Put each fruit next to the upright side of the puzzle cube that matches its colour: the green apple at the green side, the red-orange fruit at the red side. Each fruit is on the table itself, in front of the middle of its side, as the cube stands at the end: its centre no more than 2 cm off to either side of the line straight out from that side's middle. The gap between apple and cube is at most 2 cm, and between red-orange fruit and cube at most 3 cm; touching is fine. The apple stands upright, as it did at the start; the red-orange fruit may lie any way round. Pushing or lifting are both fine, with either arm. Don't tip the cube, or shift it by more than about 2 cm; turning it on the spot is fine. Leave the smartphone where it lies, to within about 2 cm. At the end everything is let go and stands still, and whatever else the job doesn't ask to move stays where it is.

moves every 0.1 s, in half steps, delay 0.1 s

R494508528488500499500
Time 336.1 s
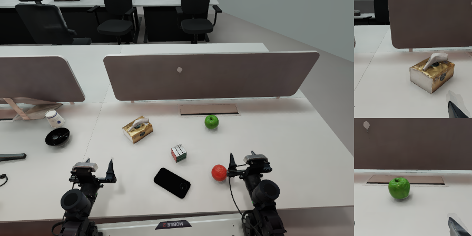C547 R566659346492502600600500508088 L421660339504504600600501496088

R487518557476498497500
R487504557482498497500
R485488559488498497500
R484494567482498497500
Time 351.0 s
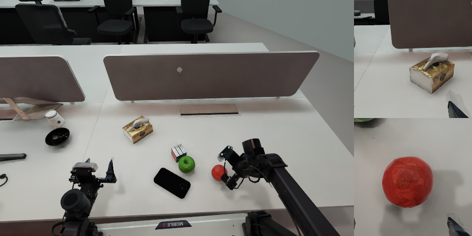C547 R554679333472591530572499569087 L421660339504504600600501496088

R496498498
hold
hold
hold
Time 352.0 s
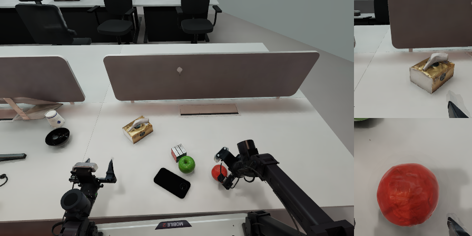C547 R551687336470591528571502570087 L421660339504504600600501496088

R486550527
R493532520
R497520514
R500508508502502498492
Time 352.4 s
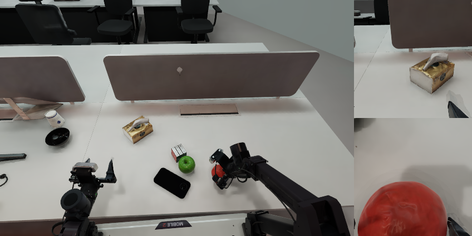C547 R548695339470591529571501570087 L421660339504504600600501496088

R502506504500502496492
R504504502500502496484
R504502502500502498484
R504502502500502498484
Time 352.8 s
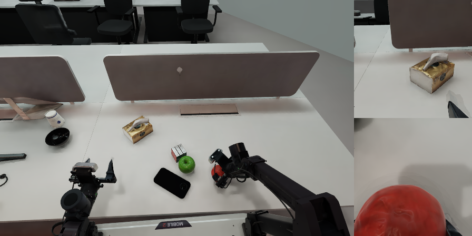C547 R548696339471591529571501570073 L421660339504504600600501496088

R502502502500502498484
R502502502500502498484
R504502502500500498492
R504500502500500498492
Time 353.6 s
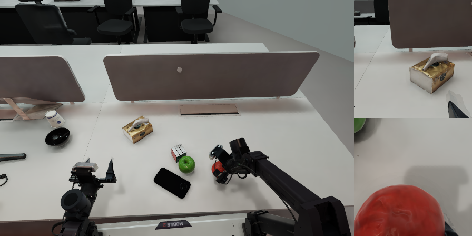C547 R547688342471591529570499571070 L421660339504504600600501496088

R430412504496456502490
R409432509494454502490
R407464511494460502490
R417484511496468502490
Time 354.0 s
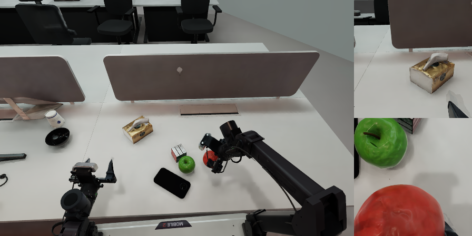C547 R534672346466591521550499586070 L421660339504504600600501496088

R423494510496472502490
R448494505498480502490
R446494507498480504490
R435496512498476504490
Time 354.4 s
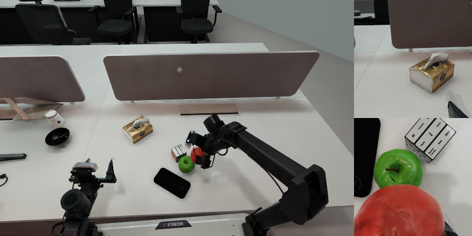C547 R522671349464592515536499593070 L421660339504504600600501496088

R421498514498470504490
R446496505498478504490
R446496505498478502490
R435496510498476502490
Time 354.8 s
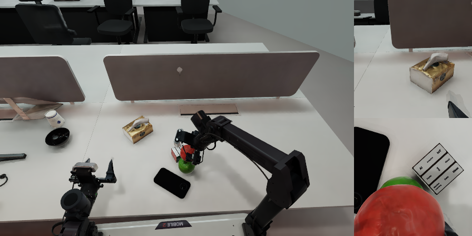C547 R511672352462592510523500597070 L421660339504504600600501496088

R421498514498472504490
R448498503496480504490
R450502503496478502490
R442504507496476502490
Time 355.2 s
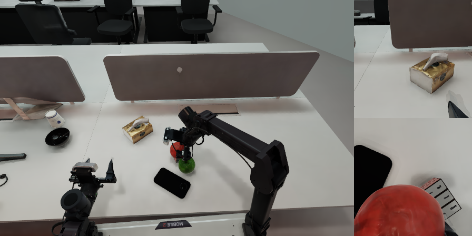C547 R499672356461592504510500599070 L421660339504504600600501496088

R432508506498472502490
R448506501496478502490
R462508498496482504490
R472514498496486504490
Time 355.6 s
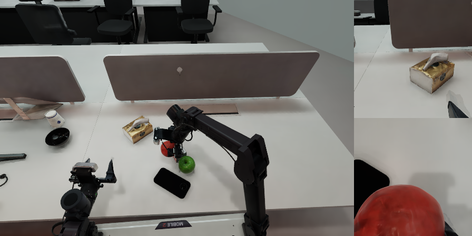C547 R489674359461592499497500600070 L421660339504504600600501496088

R474516497496486502490
R476510497498488502490
R480506493498490504490
R484504493496492504490
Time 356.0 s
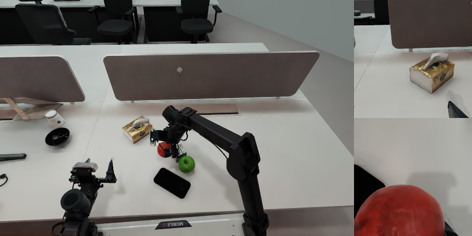C547 R485678360461592496491500600070 L421660339504504600600501496088

R484504497496492504490
R484504495498492504490
R484504493496492504490
R486500493496494504490
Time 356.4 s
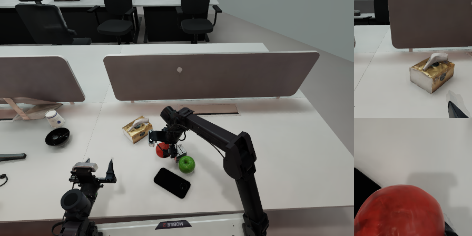C547 R483680360461592495488500599070 L421660339504504600600501496088

R490498493496496504490
R497496490
R497494490
R497494490
R495494490
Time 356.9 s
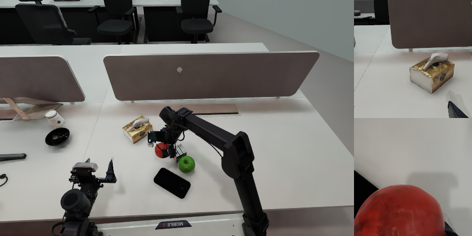C547 R482680361461592494487501599070 L421660339504504600600501496088

R496496492
R498496496
hold
hold
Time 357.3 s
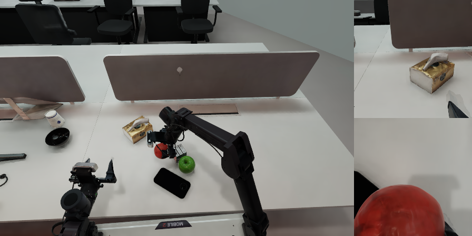C547 R481680360460591492486502599070 L421660339504504600600501496088

hold
hold
R502520502
R506542502
R504536504
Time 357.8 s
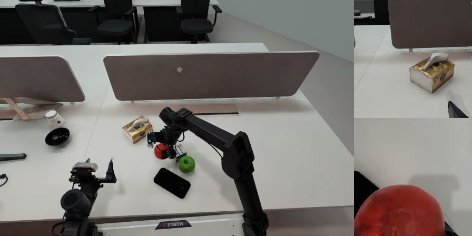C547 R482682359460591492485503599070 L421660339504504600600501496088

R502532506
R502534508
R504540504
R500528506
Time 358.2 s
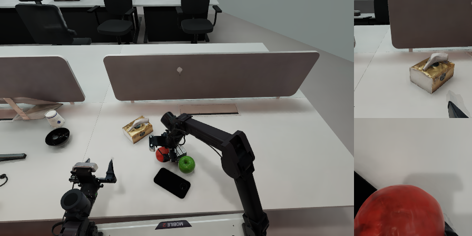C547 R483688359460591492486502599070 L421660339504504600600501496088

R500526506
R502526504
R502526502
R502524502
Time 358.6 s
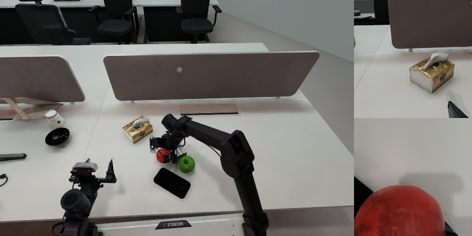C547 R483692360460591492485502599070 L421660339504504600600501496088

R502524502
R502524502
R500522502
R500516502500500498519
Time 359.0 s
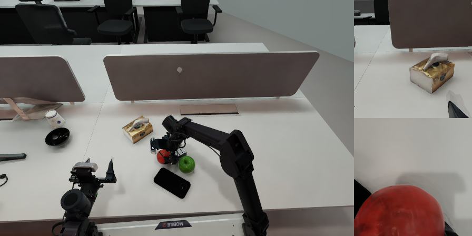C547 R483694360460591493486502599070 L421660339504504600600501496088

R500512500500500498519
R500510500500500498514
R500510500
R500510500
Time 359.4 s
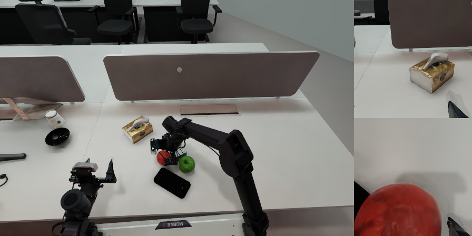C547 R483695360460591493485502599087 L421660339504504600600501496088

R502510500
R502508500
R502506502
R502504502
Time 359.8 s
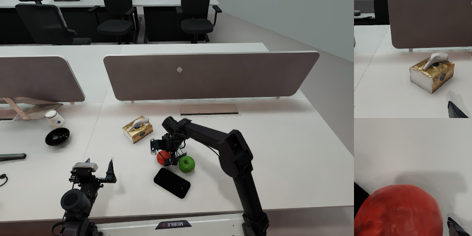C547 R483696360460591492485502599087 L421660339504504600600501496088

hold
hold
hold
R514468503
R528438504
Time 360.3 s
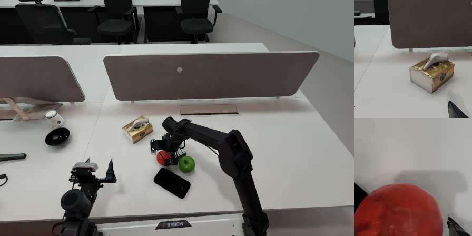C547 R483696360461592492485502599087 L421660339504504600600501496088

R540406504
R544392506
R534398500
R524404495
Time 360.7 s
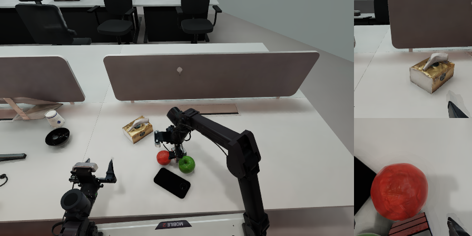C547 R489681362460592494486500599087 L421660339504504600600501496088

R513440491
R509474488
R504496492
R500496494
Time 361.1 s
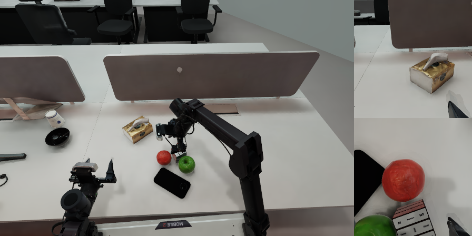C547 R492671362461592494485501599087 L421660339504504600600501496088

R500496494
R500496496
R500496496
R500496498
hold
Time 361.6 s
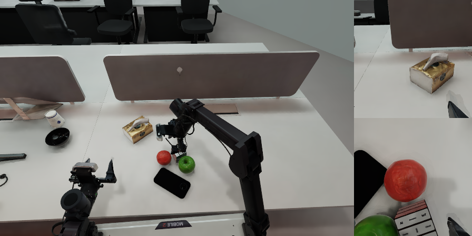C547 R492671362461592492485502599087 L421660339504504600600501496088

hold
hold
hold
hold
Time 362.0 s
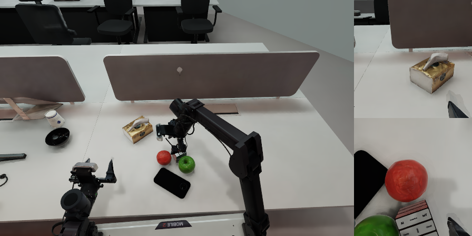C547 R492671362460592492485502599087 L421660339504504600600501496088

hold
hold
hold
hold
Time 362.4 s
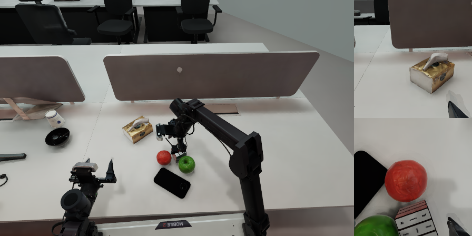C547 R491671362460591492485502599087 L421660339504504600600501496088

hold
hold
hold
hold
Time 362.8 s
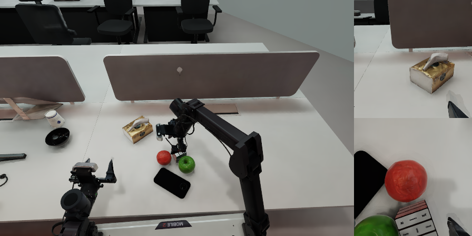C547 R491671362460591492485502599087 L421660339504504600600501496088

done
